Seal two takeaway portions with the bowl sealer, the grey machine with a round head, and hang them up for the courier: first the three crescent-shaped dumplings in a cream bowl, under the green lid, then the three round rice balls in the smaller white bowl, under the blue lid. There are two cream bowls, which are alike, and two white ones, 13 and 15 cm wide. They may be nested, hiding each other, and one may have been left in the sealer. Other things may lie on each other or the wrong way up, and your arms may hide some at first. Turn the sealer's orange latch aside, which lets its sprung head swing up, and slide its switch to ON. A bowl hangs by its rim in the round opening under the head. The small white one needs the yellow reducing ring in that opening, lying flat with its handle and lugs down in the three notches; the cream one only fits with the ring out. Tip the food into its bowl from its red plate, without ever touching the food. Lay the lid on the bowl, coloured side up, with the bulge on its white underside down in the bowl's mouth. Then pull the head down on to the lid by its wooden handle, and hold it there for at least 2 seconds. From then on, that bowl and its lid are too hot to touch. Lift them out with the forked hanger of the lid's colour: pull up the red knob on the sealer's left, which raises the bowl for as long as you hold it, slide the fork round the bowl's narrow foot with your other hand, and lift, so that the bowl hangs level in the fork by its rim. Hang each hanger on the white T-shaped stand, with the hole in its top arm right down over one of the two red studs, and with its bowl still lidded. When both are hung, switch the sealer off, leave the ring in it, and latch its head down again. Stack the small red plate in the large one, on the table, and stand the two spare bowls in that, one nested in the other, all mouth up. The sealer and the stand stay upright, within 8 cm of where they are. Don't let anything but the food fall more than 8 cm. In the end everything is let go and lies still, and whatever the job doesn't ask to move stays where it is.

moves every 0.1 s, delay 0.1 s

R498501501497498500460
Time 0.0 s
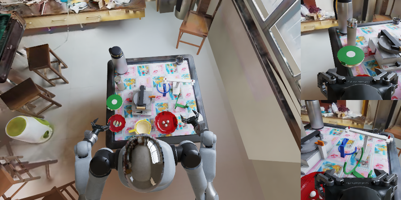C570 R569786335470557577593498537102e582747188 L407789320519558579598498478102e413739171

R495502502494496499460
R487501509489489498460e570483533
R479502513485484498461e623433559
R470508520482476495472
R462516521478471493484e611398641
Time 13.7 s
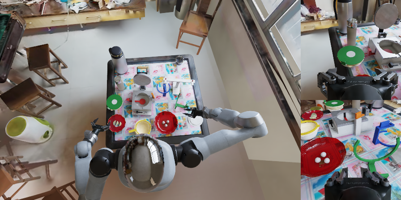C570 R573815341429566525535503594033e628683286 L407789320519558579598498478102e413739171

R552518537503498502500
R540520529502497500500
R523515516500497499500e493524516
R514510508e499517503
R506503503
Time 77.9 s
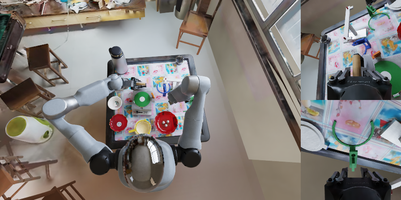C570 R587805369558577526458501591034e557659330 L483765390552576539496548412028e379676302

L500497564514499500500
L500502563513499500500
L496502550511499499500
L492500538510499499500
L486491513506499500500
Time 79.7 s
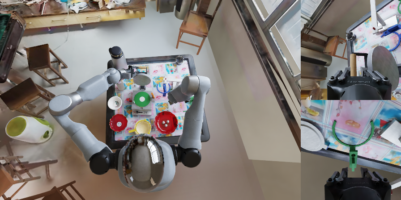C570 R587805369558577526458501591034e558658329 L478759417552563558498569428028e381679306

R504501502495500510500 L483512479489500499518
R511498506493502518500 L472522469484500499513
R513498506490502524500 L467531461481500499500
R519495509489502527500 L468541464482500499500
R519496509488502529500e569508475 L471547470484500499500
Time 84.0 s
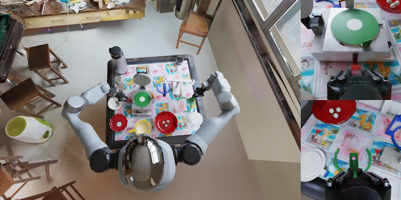C570 R593815370459589479456501590009e611696315 L448829373555583498497499400024e386701312

R499500501500500500492 L500500500500500500477
R498487500
R497474500500501500492
R480465494501510500492
R463465486501518500492
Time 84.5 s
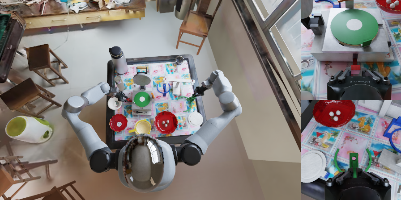C570 R591809371459589481460502592009e613692311 L448829373556583498497499400024e386700312

R447468475500522501492e535476447 Le507493505
R442473472500525502492e534488443 Le508491506
R437477469501529503492 L499495499
R438481467500531502492 L500490500
R438483464500531502492 L500487500
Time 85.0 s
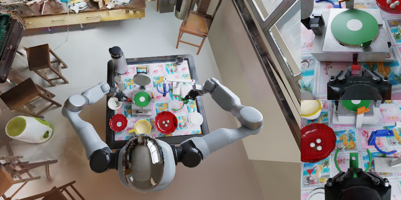C570 R568797362457590503509501600009e628684287 L448828373555583498497500400024e387698313

R438483464500531502492 L500486500
R437484464500531502492 L500486499
R438484465501530501492 L500486500e501486500
R437488465500527501492 L500486500e502486500
R438492465499528499492 L500487500
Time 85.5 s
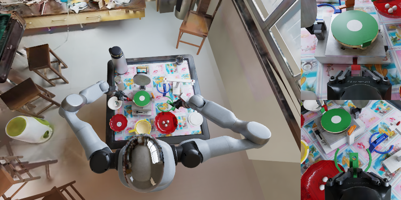C570 R541790350463589528562501579009e632688276 L448822373556583498497499400024e386693312

R431497464498526499492e457463587 L500489499
R428502462497524498492e435466609 L500491500
R430509462497518496492e418481612 L500495500
R431511468498510497492e413503596 L500497500
R444507480499506500492
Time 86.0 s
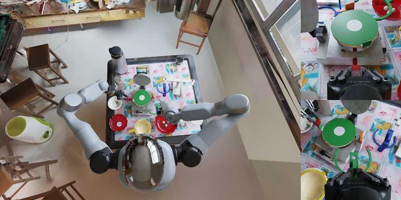C570 R511789339478589540588500548009e610678311 L448818373555583498497500400024e386690312

R458504489500505501492
R476503495500503500492
R486502496
R495501499
R497500500
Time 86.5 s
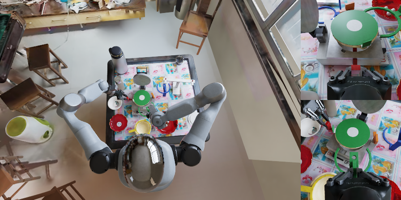C570 R496791334480589541591501543009e589682329 L448818373555583498497499400024e386690312

hold
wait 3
R496505509500501500492
R492509517499502500492
R489508523
R488505526
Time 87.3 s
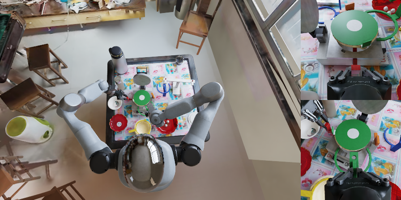C570 R494793338481590540591501541009e587683330 L448818373555583498497499400024e386689312

R488503528
R488501528
R488500528
R488500528
R490500524
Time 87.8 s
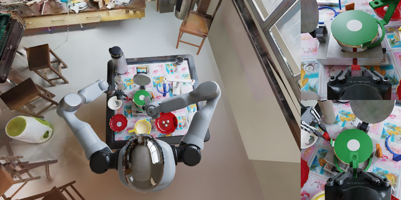C570 R488794351481590540591501541009e583683332 L448818373555583498497499400024e386689312

R492500520
R494500514
R495500511
R497501506
R499501502e500505501
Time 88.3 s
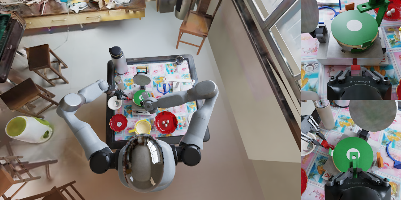C570 R485794359481590540591501541009e580684333 L448818373555583498497499400024e386689312

hold
hold
hold
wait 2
R500493500
R500486500
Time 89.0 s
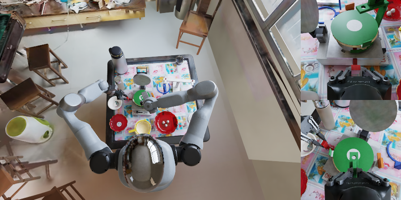C570 R485794359481590540591501541009e581684333 L448818373555583498497499400024e386689312

R499481501
R500480501
R500477501
R499475501e507495496
R502470502e512495493
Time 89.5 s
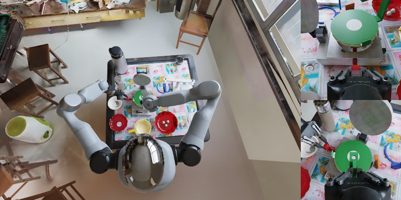C570 R485785359482590540591501541009e583680331 L448818373555583498497499400024e386689312

R506467501
R520466503
R532467505
R541471505e546497469 L500506500
R542474505502501501492e546501466 L500511500
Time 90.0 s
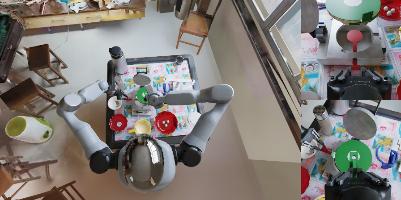C570 R495770360482590540591501541009e596676322 L448818373555583498497499400024e386690312

R545484505501504501492 L500514500
R547492504501506501492 L500514500
R549503504500508500492 L500514500
R549509503500509500492 L500515500e509506507
R549512503500510500492 L500515500e509505507
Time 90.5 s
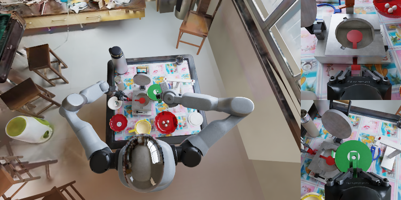C570 R518765363485589543594501533009e616679306 L448823373556583498497499400024e387693313

R548513502500510500492 L500515500
R548514502499510500492 L500512500
R548515502499510500492 L500509500
R548514503500510500492e518509466 L500506500
R548514503500510501492e516509466 L500503500
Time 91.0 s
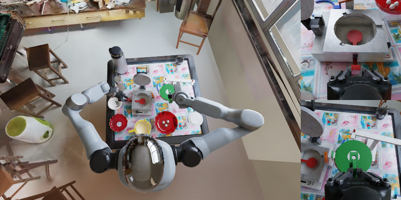C570 R542772365492589545599500516009e627686289 L448828373556583498497499400024e390695315

R549513504500510501492 L500502500e506497504
R549513504499510500492 L500502500e507496505
R548516504499510500492 L500502499
R547518505500509500492
R546521505500508500492
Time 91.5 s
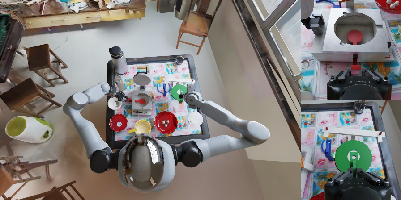C570 R566779367500589545600500500009e634692274 L448829373556583498497499400024e391695316

R544522506499507501492
R542518513499504501492
R542513519500503500492
R536508527 Le506496504
R529506532 Le507496504
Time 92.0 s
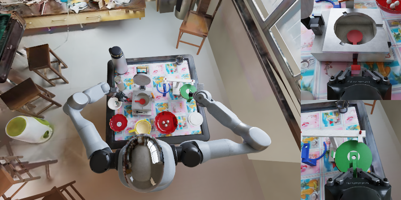C570 R586787374502589545600501493009e635695268 L448829373556583498497500400024e392695316

R518504537
R511503539
R505503537e487478538
R505502535e486478536
R506500532
